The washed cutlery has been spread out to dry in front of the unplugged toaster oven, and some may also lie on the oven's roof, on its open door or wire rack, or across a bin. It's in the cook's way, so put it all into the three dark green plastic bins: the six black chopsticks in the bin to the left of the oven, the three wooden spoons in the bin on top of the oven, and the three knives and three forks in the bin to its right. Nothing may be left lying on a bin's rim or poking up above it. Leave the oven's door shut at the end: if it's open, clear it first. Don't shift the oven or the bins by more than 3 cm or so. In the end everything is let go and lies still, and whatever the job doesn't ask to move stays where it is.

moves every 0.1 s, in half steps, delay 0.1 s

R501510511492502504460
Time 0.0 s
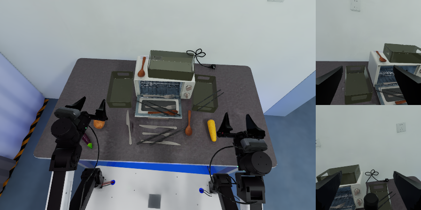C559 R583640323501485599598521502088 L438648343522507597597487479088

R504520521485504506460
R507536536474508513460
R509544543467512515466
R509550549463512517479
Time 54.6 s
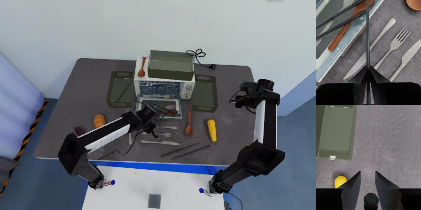C559 R616687365503588547600501494024 L495714344531589534561510421005

L431488524497486500496
L433490525497486500496
L433490525497486500496
L433490525497484500496
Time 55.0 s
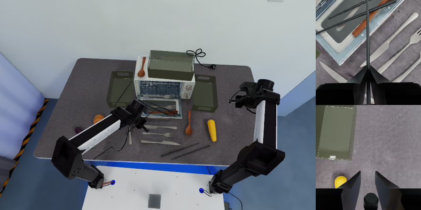C559 R616687365503588547600501494024 L481712350526590536569509429005

L434490527497484500496
L436490528497486500496
L436488531497486500496
L437490533497486500496
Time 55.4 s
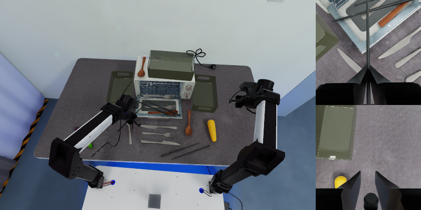C559 R616687365503588547600501494024 L468711355520591537578508437005

L438492535497486500496
L443494538497488500496
L445494543498488499496
L450496549498490499496
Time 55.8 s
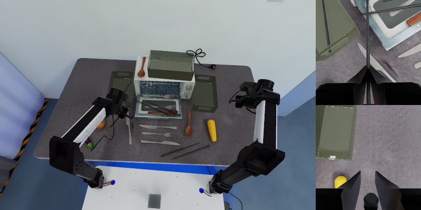C559 R616687365503588547600501494024 L455710362515592537584508446005

L454496553497492500496
L465496562497494500496
L472498565496496499496
L483500569
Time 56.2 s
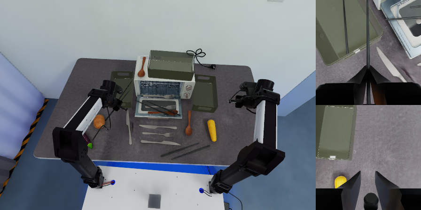C559 R616687365503588547600501494024 L446710373512592537588508453005

L490502569
L497504570496502499496
L499506571
L500510570494504501496
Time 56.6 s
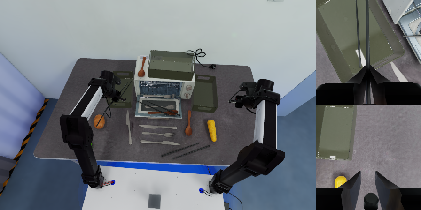C559 R616687365503588547600501494024 L443710388511593536589507454005

L501514568493504502496
L502520567492504501496
L501524565492504501496
L502536558492504501496
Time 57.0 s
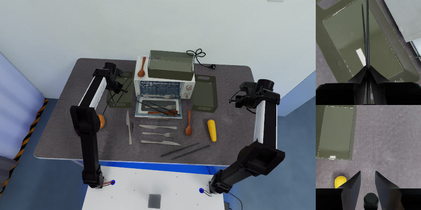C559 R616687365503588547600501494024 L444713403510594533588507452005

L504548549490504500496
L505558532490502500496
L506558515491502498496
L507548511
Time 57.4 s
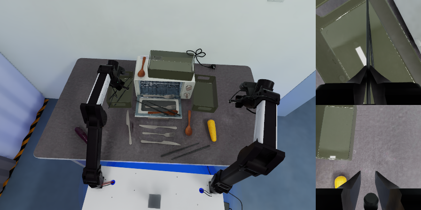C559 R616687365503588547600501494024 L444722412510595528587506452005

L507526511
L506520508500500497496
L506522505
L506526505
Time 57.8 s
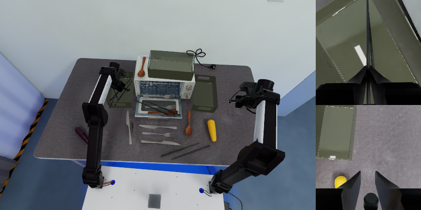C559 R616687365503588547600501494024 L444727413510596527587505451005

L506526502
L506522502498500496496
L505520504
L506518505
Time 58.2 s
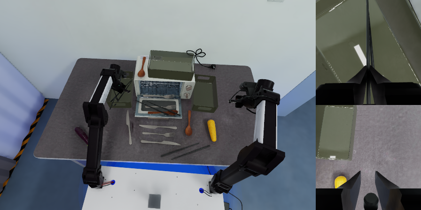C559 R616687365503588547600501494024 L444731413510596526587504452005

L505520504
L504516501
L504510501
L504506501
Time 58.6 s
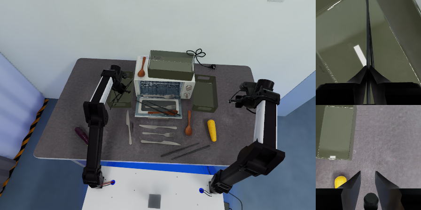C559 R616687365503588547600501494024 L444733413510596526587504452005

L506506499
L506506499
L504504501
L504502501
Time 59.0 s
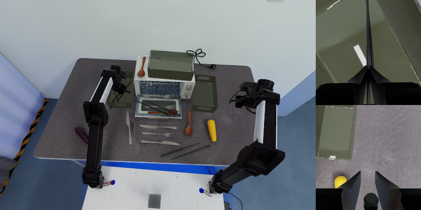C559 R616687365503588547600501494024 L444733413510596526587504452005

L504502501
L504504501
L504504498
L504506498
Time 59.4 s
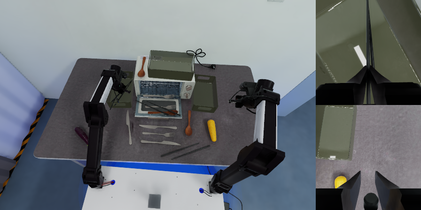C559 R616687365503588547600501494024 L444733414510596527587504452005

L504506498
L506502499
L506502499
L503502500
L503502500
L506502499498500496526
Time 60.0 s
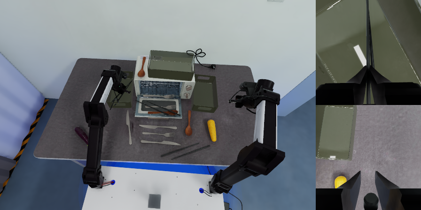C559 R616687365503588547600501494024 L444733413510596526587504452005

L506502499500500497526
L506504499500500497518
L503504500
hold
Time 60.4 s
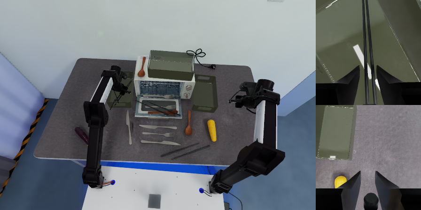C559 R616687365503588547600501494024 L444734413510596526588504452029

L504498501
L504498501
L507484495
L509470489500504497500
L515450469498508496500
L524438452498512496500
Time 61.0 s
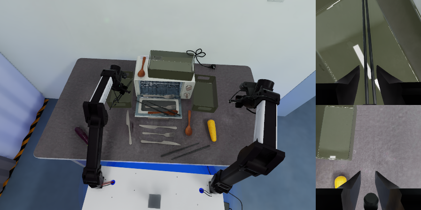C559 R616687365503588547600501494024 L444730411511596525587503452029

L530436444498514496500
L534444445499516494500
L534454443498516496500
L534456443498516496500
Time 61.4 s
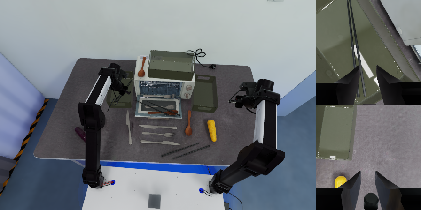C559 R616687365503588547600501494024 L448720402514596524584502446029

L540460442499516494500
L545466439499516494500
L549474440501516496500
L552480442501516496500
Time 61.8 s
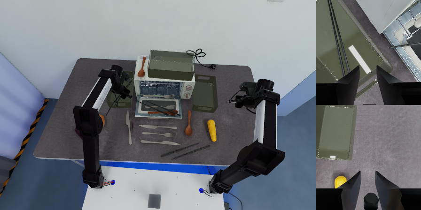C559 R616687365503588547600501494024 L455713391517596522579500439029

L556486445501516496500
L557492446501514496500
L559498447501514496500
L559500447501512496500
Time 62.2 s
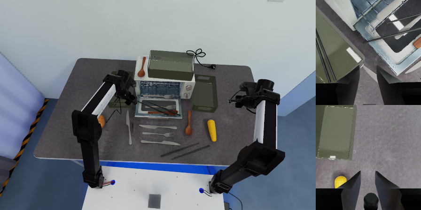C559 R616687365503588547600501494024 L466712379520596520572499431029

L557500449501512496500
L557500449503512497500
L557502449503510497500
L557504449503510497500
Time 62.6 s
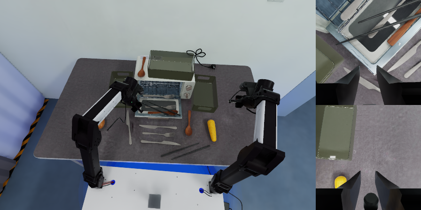C559 R616687365503588547600501494024 L475713370522596518567499426029

L556504450503510497500
L556504450503510497500
L556504450501510498500
L556504450501510498500
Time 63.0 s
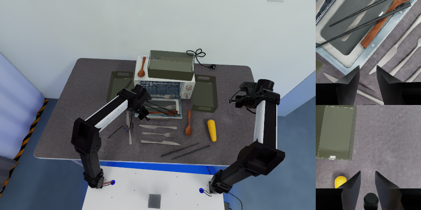C559 R616687365503588547600501494024 L485714360524596517561499421029

L555506452501510498500
L556506450503510497500
L556506450503510497500
L556504450503510497500
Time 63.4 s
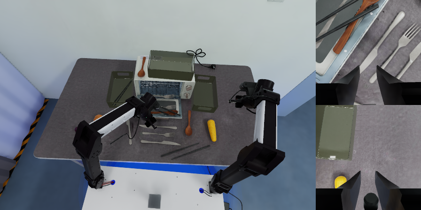C559 R616687365503588547600501494024 L497716349525596515554499416029

L556504450503510497500
L556506450501510498500
L555506449501510498500
L555508449500510497500
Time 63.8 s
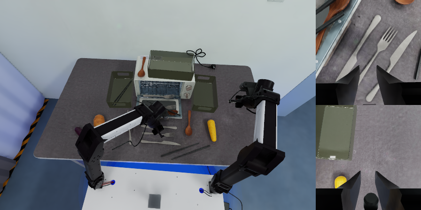C559 R616687365503588547600501494024 L507718339527595514548499412029

L555512449500510497500
L556512450501510498500
L556512450501510498500
L556510450501510498500
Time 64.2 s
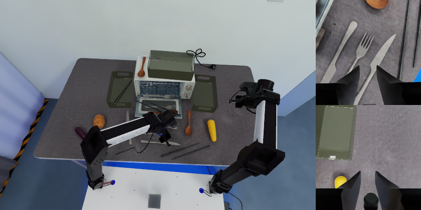C559 R616687365503588547600501494024 L517720329528595512541499409029

L536504472501506498500
L533504475501506498500
L533506475501506498500
L535506469500506497500
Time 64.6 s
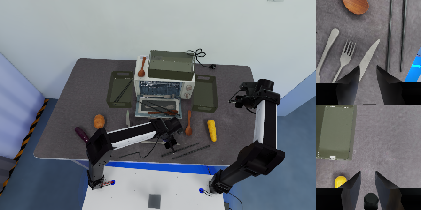C559 R616687365503588547600501494024 L524722323529595511537500407029

L525502479
L520502485500504497500
L520504485
L521504484500504500500
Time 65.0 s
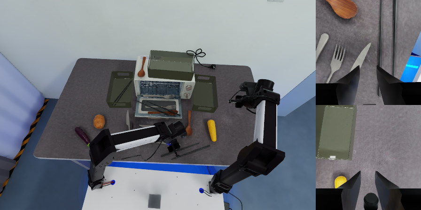C559 R616687365503588547600501494024 L527723320530595510535499406029

L519502487
L516502490500502500500
L512504489
L512504489500504500500
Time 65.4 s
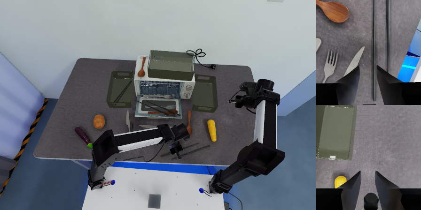C559 R616687365503588547600501494024 L530724317530595509533499406029

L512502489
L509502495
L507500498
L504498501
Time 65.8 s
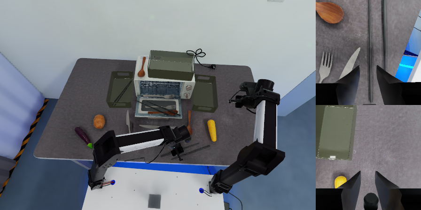C559 R616687365503588547600501494024 L531724316530595509532499405029

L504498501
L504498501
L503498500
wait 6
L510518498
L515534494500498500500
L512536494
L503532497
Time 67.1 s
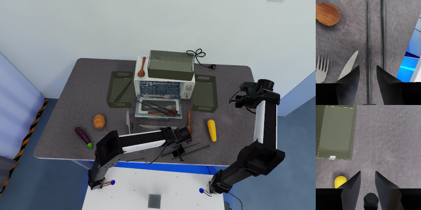C559 R616687365503588547600501494024 L533728315531595509532499405029

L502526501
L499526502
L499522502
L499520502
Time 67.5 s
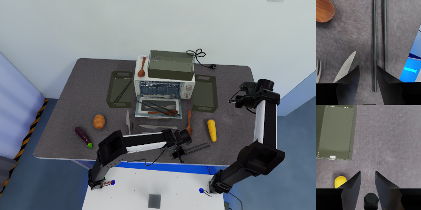C559 R616687365503588547600501494024 L534732315531595509532498405029

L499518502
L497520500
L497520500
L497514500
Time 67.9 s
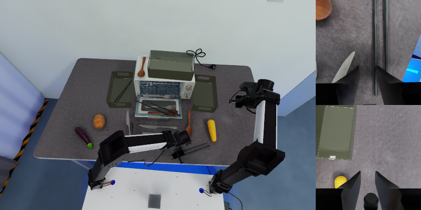C559 R616687365503588547600501494024 L534735315531595509532498405029

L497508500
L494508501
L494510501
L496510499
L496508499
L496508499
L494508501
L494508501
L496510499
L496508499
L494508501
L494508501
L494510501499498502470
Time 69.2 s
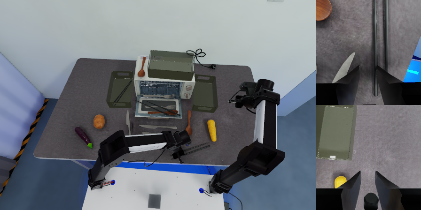C559 R616687365503588547600501494024 L534735315532594509532498405029

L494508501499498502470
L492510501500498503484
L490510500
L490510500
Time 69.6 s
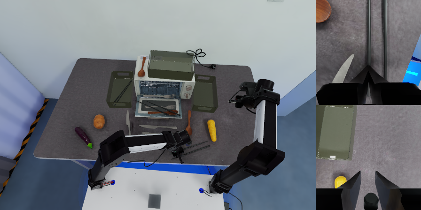C559 R616687365503588547600501494024 L535735315533594509533498405000

L489510501
L489494501
L489478501
L487442500
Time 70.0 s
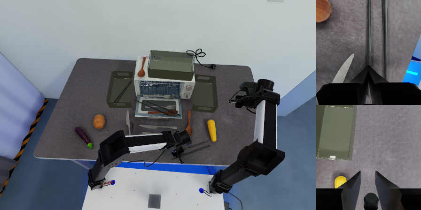C559 R616687365503588547600501494024 L534734315531595509533498406000

L494408501
L494432501
L490478500
L488506498
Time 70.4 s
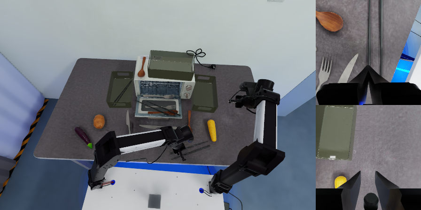C559 R616687365503588547600501494024 L535722315533594510533498406000

L493504499
L494504501
L494504501
L494504501
L494504501
L496504499
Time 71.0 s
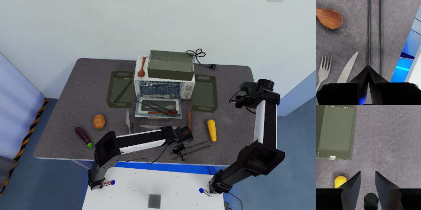C559 R616687365503588547600501494024 L534722315531594509533498406000

hold
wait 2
L512506504500500500530
L525512507500500500530
L544520513500500500521
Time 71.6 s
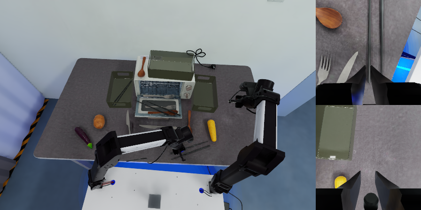C559 R616687365503588547600501494024 L535723315531595509533498406017

L557522516
L539514509
L532516505
L533518507
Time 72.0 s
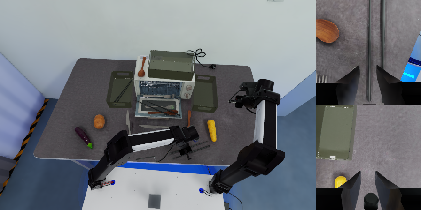C559 R616687365503588547600501494024 L543728318531595509533499406029

L533524507
L520524504
L512520502
L510518500
